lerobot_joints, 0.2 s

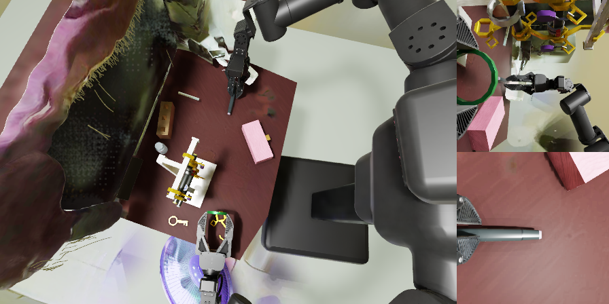R joints -42 -75 63 -97 -15 13 59, 407 -338 24, 2 37 -93, 100 -5 0, 14. L joints -27 49 -63 -68 59 -41 -66, 383 134 101, 8 -100 1, -100 -8 -1, 63. Camera 348 126 859, 4 -25 -97, -99 -17 0
{"right_j1.pos": -42.0, "right_j2.pos": -74.6, "right_j3.pos": 63.2, "right_j4.pos": -96.6, "right_j5.pos": -15.1, "right_j6.pos": 13.0, "right_j7.pos": 59.3, "right_grip.pos": 13, "left_j1.pos": -27.4, "left_j2.pos": 49.3, "left_j3.pos": -63.5, "left_j4.pos": -67.5, "left_j5.pos": 58.6, "left_j6.pos": -40.8, "left_j7.pos": -66.4, "left_grip.pos": 59}

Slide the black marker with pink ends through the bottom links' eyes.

{"right_j1.pos": -42.3, "right_j2.pos": -78.8, "right_j3.pos": 61.9, "right_j4.pos": -106.6, "right_j5.pos": -16.8, "right_j6.pos": 17.2, "right_j7.pos": 54.4, "right_grip.pos": 0, "left_j1.pos": -27.4, "left_j2.pos": 49.3, "left_j3.pos": -63.5, "left_j4.pos": -67.5, "left_j5.pos": 58.6, "left_j6.pos": -40.8, "left_j7.pos": -66.4, "left_grip.pos": 21}
